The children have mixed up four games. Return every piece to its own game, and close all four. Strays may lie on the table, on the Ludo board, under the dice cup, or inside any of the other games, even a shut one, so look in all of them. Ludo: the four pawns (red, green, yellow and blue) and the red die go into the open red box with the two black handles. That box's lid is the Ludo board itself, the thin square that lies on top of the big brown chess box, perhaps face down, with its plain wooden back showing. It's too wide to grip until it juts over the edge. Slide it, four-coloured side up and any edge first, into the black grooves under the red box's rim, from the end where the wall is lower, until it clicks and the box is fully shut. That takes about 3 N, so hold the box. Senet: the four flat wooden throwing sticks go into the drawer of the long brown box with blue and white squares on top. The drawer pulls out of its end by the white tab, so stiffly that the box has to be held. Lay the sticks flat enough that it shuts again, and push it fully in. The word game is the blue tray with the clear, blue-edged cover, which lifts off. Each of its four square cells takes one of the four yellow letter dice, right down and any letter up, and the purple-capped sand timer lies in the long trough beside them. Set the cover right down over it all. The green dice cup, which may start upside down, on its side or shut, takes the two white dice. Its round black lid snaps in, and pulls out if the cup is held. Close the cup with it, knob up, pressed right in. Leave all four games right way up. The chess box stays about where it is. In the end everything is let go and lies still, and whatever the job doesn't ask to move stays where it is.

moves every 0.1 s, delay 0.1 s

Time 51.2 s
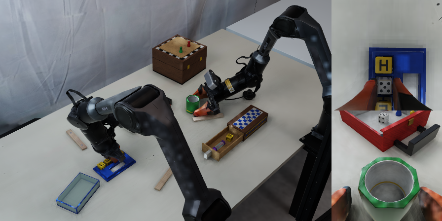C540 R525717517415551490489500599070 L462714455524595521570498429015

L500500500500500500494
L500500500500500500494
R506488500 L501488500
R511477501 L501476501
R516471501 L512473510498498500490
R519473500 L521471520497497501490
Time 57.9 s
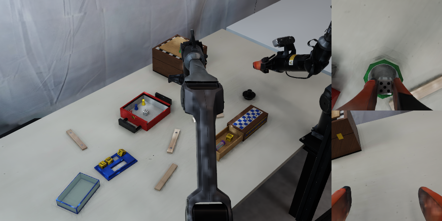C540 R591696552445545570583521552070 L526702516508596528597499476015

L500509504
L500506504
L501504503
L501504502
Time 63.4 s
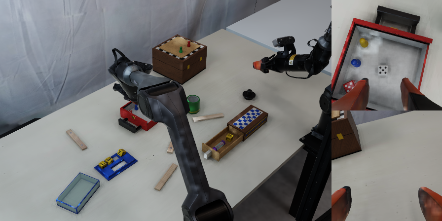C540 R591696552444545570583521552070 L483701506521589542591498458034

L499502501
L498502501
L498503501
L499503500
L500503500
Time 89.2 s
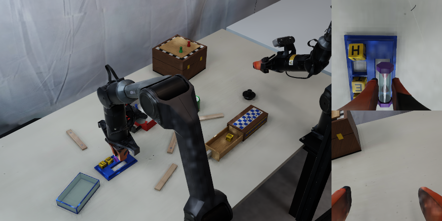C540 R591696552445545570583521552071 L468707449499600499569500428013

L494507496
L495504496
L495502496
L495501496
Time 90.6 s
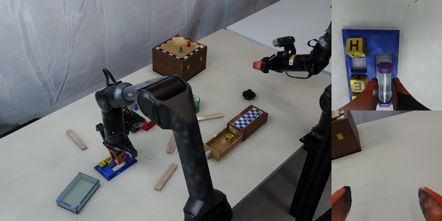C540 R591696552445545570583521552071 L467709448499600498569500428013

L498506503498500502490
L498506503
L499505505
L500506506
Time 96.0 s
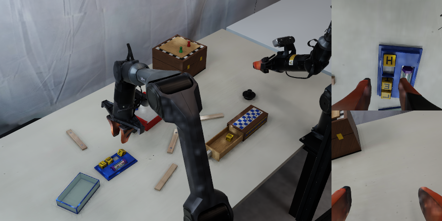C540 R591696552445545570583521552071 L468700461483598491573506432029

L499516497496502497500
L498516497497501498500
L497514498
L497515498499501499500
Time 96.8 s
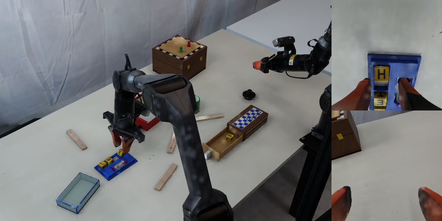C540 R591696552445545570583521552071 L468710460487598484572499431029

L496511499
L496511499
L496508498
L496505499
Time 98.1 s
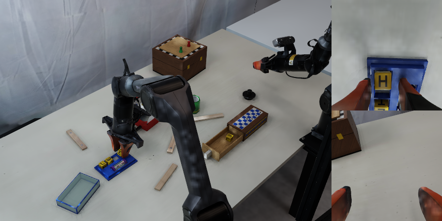C540 R591696552445545570583521552071 L467713459487598485572499430029

L500500500499500500481
L500500500499500500481
L500499500500500500489
L500499501500500500493
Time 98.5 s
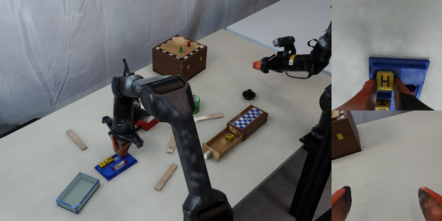C540 R591696552445545570583521552071 L467714459487598485572499430017

L500500501500500500493
L500500501500500500493
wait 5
L501488500
L502477500502500501490
L501470500504500498490
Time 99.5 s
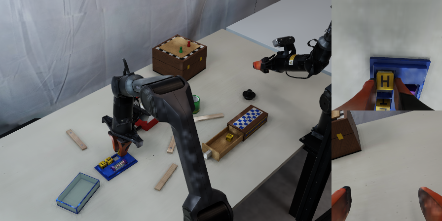C540 R591696552445545570583521552071 L467713460487598485572499430017

L500465499507501495490
L501473499510501489490
L501481499512501484490
L502488499513502481490
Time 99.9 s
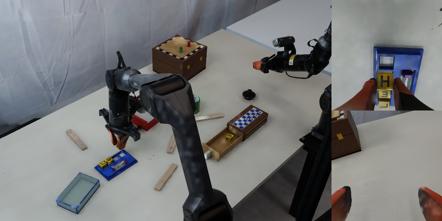C540 R591696552445545570583521552071 L466705459493599492571499429017

L503491500514502480490
L504493501515502482490
L504495502516502483490
L504500502517502483490
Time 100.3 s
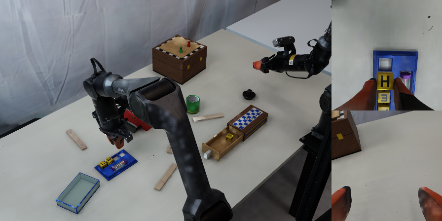C540 R591696552445545570583521552071 L466703459513599506569496428017

L505505500517502482490
L506509500513501486490
L506509500508500491490
L504508500504500495490
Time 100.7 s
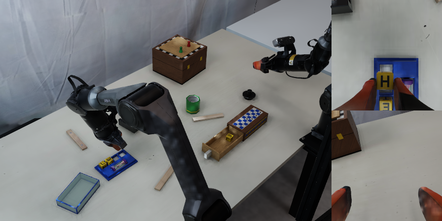C540 R591696552445545570583521552071 L465705459529593521567496426017

L504508502503499496490
L503508502503499497490
L502508501503499497490
L501505501503499498490
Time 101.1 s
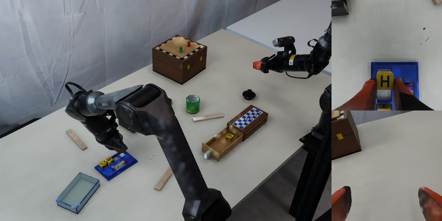C540 R591696552445545570583521552071 L466707459532592524567496426017

L501503501502499498490
L502501501
L502500501
L502499501
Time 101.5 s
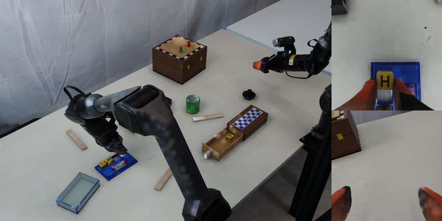C540 R591696552445545570583521552071 L466709459533591524566496425017

L502499501
hold
hold
hold
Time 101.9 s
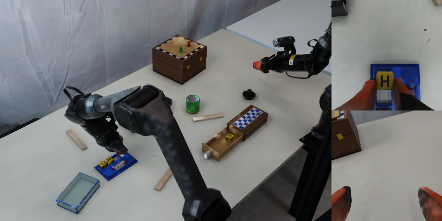C540 R591696552445545570583521552071 L467709459534591525567495426017

hold
hold
L500502499499500502490
L501505499498499503490
L501507499498499503490
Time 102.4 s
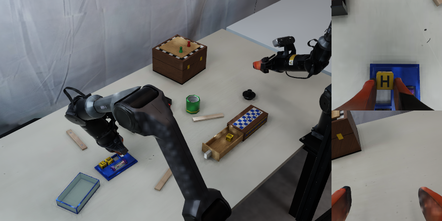C540 R591696552445545570583521552071 L467709459534591525568495426017

L500506499498500503490
L501504500
L501504501
L501503500
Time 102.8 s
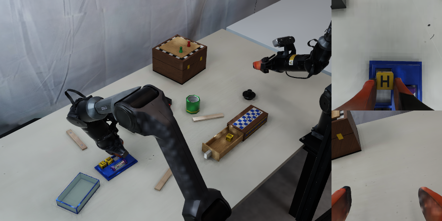C540 R591696552445545570583521552071 L466711458532591525569496427017

L502503500
L502504500
L502505500
L502506500
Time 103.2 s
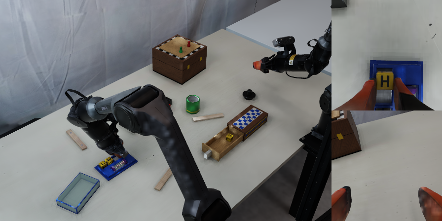C540 R591696552445545570583521552071 L466711459531592525569497427017

L502507500
L503506500
L503505500
L503505500
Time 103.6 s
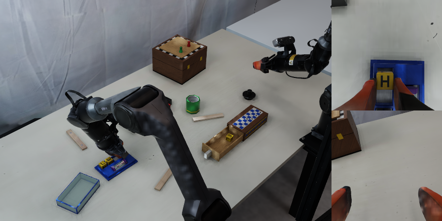C540 R591696552445545570583521552071 L466712459531592525569497428017

L503505500
L503505500
L503505500
L502504500
L502504501
L503502500
L503499500
L503496500
L503493500
L503494500
L502494500
L501494500
L501494499
L501494500
L501494500
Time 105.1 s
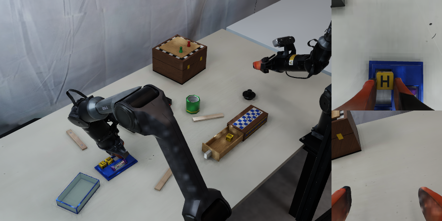C540 R591696552445545570583521552071 L467712459531592524568496427017

L500494500
L500495501
L500496501
L500497501
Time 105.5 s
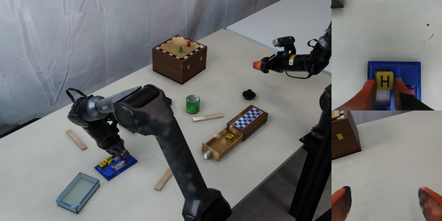C540 R591696552445545570583521552071 L467711458531592523568495427017

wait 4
L500502500
L500505501500501499490
L500506501
L500507501
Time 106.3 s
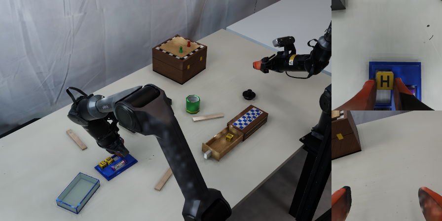C540 R591696552445545570583521552071 L467711459531592524568496427017

L501510500
L501511500
L501510500
L501508500
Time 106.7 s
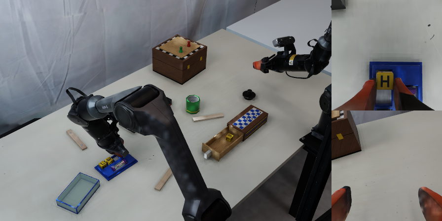C540 R591696552445545570583521552071 L467711459531592524568496427017

L501507500
L500507500
L500507500
L500506500
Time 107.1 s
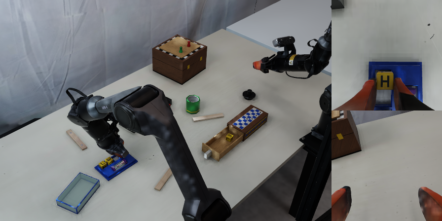C540 R591696552445545570583521552071 L467712459532592523567495426017

L500504501
L500503500
hold
hold
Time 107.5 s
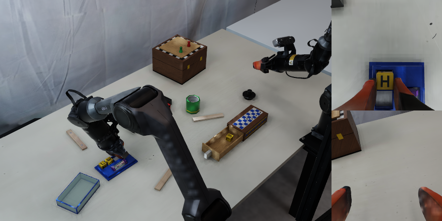C540 R591696552445545570583521552071 L467713459532592524567496426017

hold
L501500500500500500514
L500500500500500500512
L500500500500500500508
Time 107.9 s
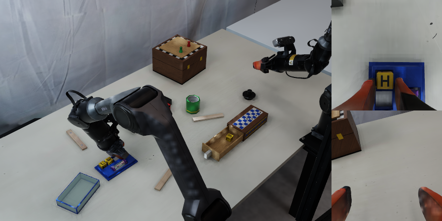C540 R591696552445545570583521552071 L467713459532592524567495426024

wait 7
L499487499
L498474497
L510468499498504502500
L521466501497510504500
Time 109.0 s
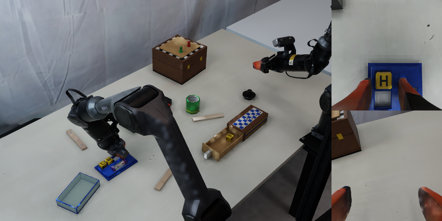C540 R591696552445545570583521552071 L467711459532592523567495426028

L533476503495515506500
L541485505494518507500
L532492502495514505500
L533495501495515505500
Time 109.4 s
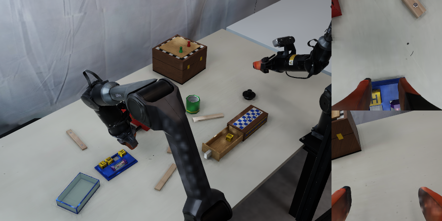C540 R591696552445545570583521552071 L477704461530594515555496416028

L535495502495516506500
L527495500496513506500
L531494502497515507500
L533494503497516508500
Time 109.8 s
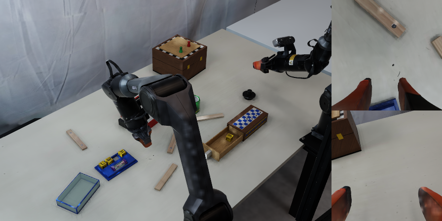C540 R591696552445545570583521552071 L488704462526596506540495408028

L524495502498512506500
L527495504498514507500
L531494505499516508500
L536494506499519510500
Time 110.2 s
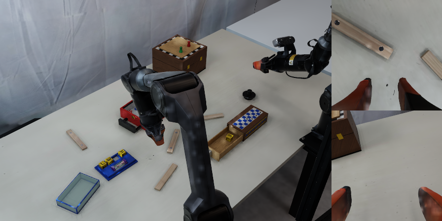C540 R591696552445545570583521552071 L498704463521598500524494403028

L540494508500521511500
L539494508501521511500
L538494508502521511500
L538494509502521510500
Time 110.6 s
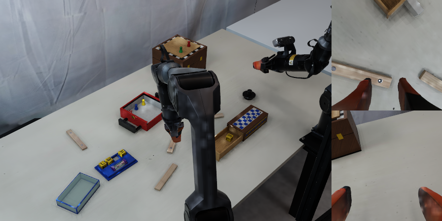C540 R591696552445545570583521552071 L512703465511599495500495400028

L539494509503521510500
L525493508503514508500
L525492510505514508500
L529491512506515508500
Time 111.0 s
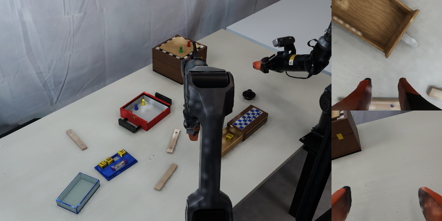C540 R591696552445545570583521552071 L524703466502600494478494403028

L521491511505512507500
L526491511505514507500
L530491512506515507500
L523493510505512506500
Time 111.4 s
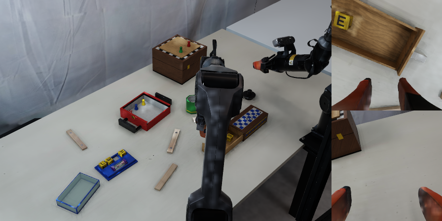C540 R591696552445545570583521552071 L533702468495600498463496407028

L525494510505512506500
L523496510505511506500
L520496510505510506500
L519497509505509505500
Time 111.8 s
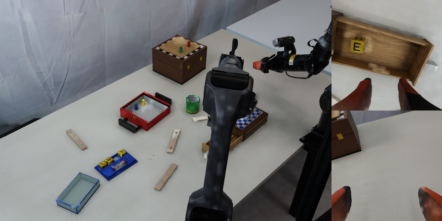C540 R591696552445545570583521552071 L542701469489599503450497413028

L511497507504505503500
L508497507503504503500
L507498507503504503500
L508498507503504503500
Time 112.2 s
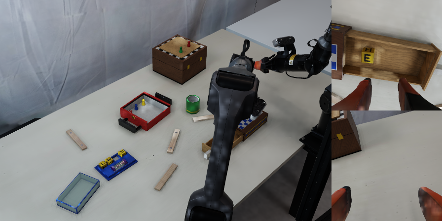C540 R591696552445545570583521552071 L547701470487599506444498417028

L508498506503504502500
L508497506503503502500
L508497507503503502500
L507497507503503503500
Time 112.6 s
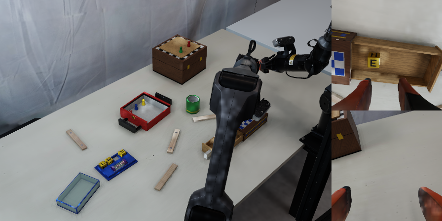C540 R591696552445545570583521552071 L550701471486599508441498419028

L504497506503502502500
L501497505503501502500
L499498505
L499498504
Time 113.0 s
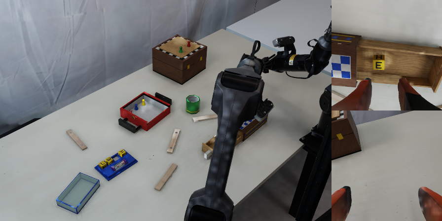C540 R591696552445545570583521552071 L551701472485598509439498421028

L499498504
L499498503
L499498503
L500498502
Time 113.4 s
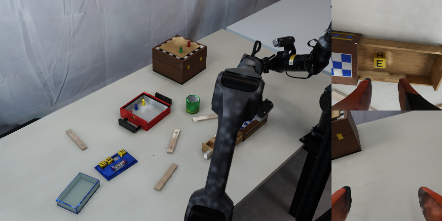C540 R591696552445545570583521552071 L551701472484598510439498421028

L500498501
hold
hold
L501508503
L501518506500499499500
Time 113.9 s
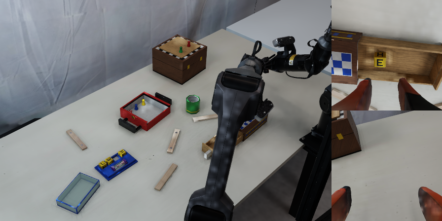C540 R591696552445545570583521552071 L551701472484598511439499421028

L501517505
L500519503
L498518502
L497519502
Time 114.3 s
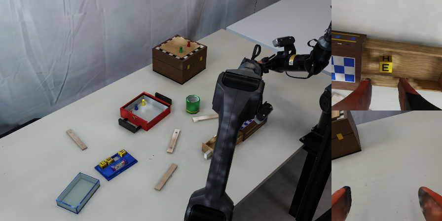C540 R591696552445545570583521552071 L552705474484598512439500421028

L497518500498498500500
L497516498
L496515498
L496514498
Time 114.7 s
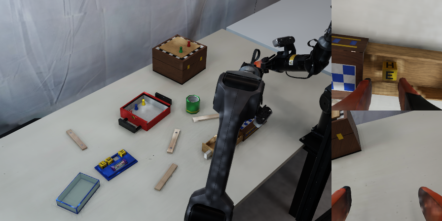C540 R591696552445545570583521552071 L552709475485598512439500420028

L496514497
L495514497
L495511497
L495509497
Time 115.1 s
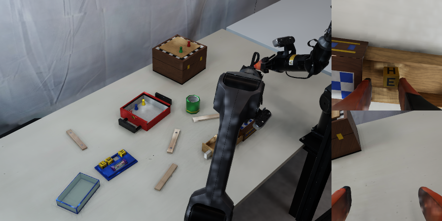C540 R591696552445545570583521552071 L552712476485598512439500420028

L495508497
L495507497
L495507496
L495508496
L495507497
L495506497
L495506497
L497498496
L498489495
L499479493
L501470494
L502465495
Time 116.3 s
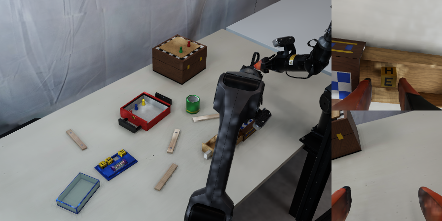C540 R591696552445545570583521552071 L552711475484598511440499420028

L503464497
L503474497
L502483497
L502489497
